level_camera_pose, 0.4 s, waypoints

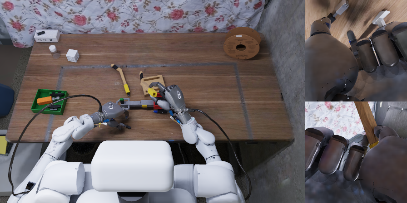R -14 985 623, -88 14 45, -24 70 -67, 12, tips -49 -153 231, -48 -175 232, -23 -145 131, -4 -146 130, 13 -153 123. L -151 1209 568, 18 98 0, 37 -7 93, 38, tips -63 148 219, -62 196 218, -29 158 121, -10 158 117, 5 162 110. Camera 1252, 0 87 50, 100 0 0
R496746406412514545476570433012t500500500i500500500m500500500r500500500l500500500 L462802392518598500537493593038t500500500i500500500m500500500r500500500l500500500

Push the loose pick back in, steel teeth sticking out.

R496746406412514546476570433000 L456802395526597496536494593052t498495501i498506501
